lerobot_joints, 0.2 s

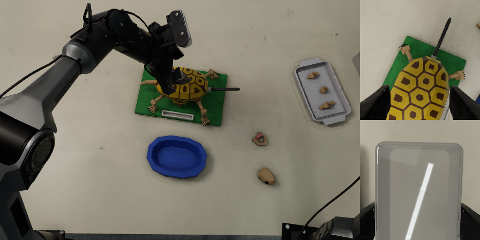R joints -31 121 -92 12 57 -52, 411 -500 91, 24 6 -97, 23 -97 0, 76. L joints -25 115 -91 -36 55 70, 379 0 149, 8 -56 -82, -97 -22 5, 59. Camera 7 -7 865, 33 1 -94, 0 -100 -1
{"right_j1.pos": -31.3, "right_j2.pos": 121.0, "right_j3.pos": -92.4, "right_j4.pos": 12.3, "right_j5.pos": 56.9, "right_j6.pos": -51.8, "right_grip.pos": 77, "left_j1.pos": -25.1, "left_j2.pos": 115.5, "left_j3.pos": -91.5, "left_j4.pos": -36.2, "left_j5.pos": 55.2, "left_j6.pos": 69.7, "left_grip.pos": 59}

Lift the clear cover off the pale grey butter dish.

{"right_j1.pos": -34.2, "right_j2.pos": 123.4, "right_j3.pos": -95.8, "right_j4.pos": 14.1, "right_j5.pos": 58.3, "right_j6.pos": -56.4, "right_grip.pos": 66, "left_j1.pos": -25.1, "left_j2.pos": 115.5, "left_j3.pos": -91.5, "left_j4.pos": -36.2, "left_j5.pos": 55.2, "left_j6.pos": 69.7, "left_grip.pos": 60}
